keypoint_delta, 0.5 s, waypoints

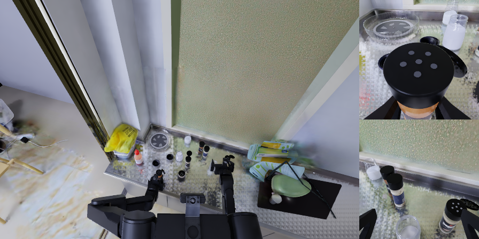R 298 1095 557, -1 32 95, 100 -1 2, 99. L -106 1213 499, 21 32 93, 98 1 -22, 37. Camera 1275, 2 77 64, 100 -3 0

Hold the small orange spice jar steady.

R500500500 L500504495492505500506506496
